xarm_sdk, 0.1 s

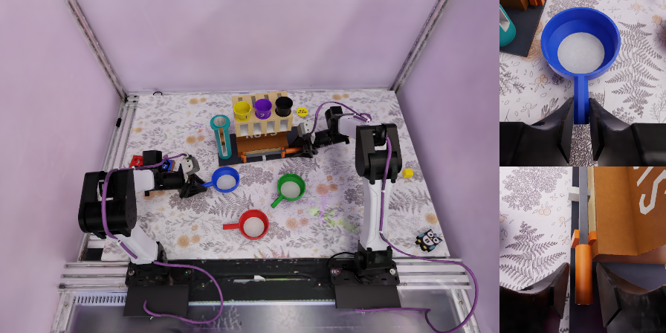R 434 -126 32, -4 92 -38, 97 13 20, 35. L 286 194 43, 26 -86 -43, -95 -32 7, 16. Camera -180 15 967, 50 2 -86, 0 -100 -2
right.set_servo_cartesian([433.5, -126.3, 32.3, 152.4, -64.6, 122.6])
right.set_gripper_position(341)
left.set_servo_cartesian([286.4, 194.2, 42.7, 171.3, -64.2, -63.6])
left.set_gripper_position(156)

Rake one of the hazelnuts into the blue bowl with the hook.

right.set_servo_cartesian([433.4, -126.4, 32.1, 152.5, -64.6, 122.5])
right.set_gripper_position(338)
left.set_servo_cartesian([301.3, 194.4, 66.3, 178.5, -65.9, -70.2])
left.set_gripper_position(0)
